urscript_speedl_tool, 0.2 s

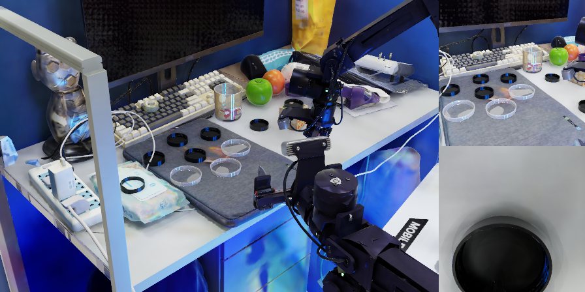R 234 707 1172, -11 99 4, 34 0 94, 0. L 116 527 816, -30 -1 95, 95 1 30, 88. Camera 725, 0 51 86, 100 0 0

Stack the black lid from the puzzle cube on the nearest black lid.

speedl(in_tool([0.009, 0.003, -0.015, 0.00, 0.00, 0.00]), a=5) # right
rq_move(255) # right
speedl(in_tool([0.000, 0.000, 0.000, 0.00, 0.00, 0.00]), a=5) # left
rq_move(0) # left
